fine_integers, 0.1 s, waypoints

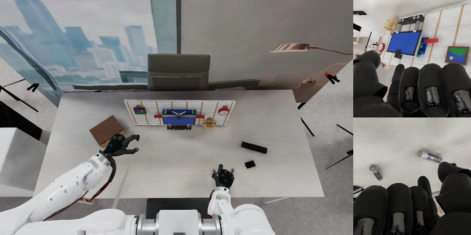R 280 -216 39, 50 40 -77, -63 78 0, 22, tips -17 -132 191, -8 -160 191, -19 -118 105, -9 -115 98, 5 -116 88. L 368 193 279, 3 -86 -52, 99 -5 15, 31, tips -22 135 201, -15 169 194, -13 122 113, 1 121 103, 13 122 91. Camera 22 -5 1233, 45 1 -89, -2 -100 -2
27993,-21638,3929,-8282,23274,2988,2180,-1657,-13238,19136,-786,-16012,19110,-1905,-11753,10457,-853,-11537,9836,475,-11623,8800,36826,19279,27904,16707,14620,-7876,3146,-2201,13502,20071,-1501,16922,19371,-1293,12178,11326,137,12097,10283,1333,12196,9052

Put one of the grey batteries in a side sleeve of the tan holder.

28006,-21643,3352,-8266,23275,2997,2072,-1654,-13229,19139,-790,-16019,19115,-1910,-11756,10453,-854,-11538,9834,473,-11624,8798,36832,19282,27893,16634,14667,-7867,3285,-2057,13593,20029,-1461,16867,19342,-1297,12179,11322,121,12105,10265,1323,12203,9040
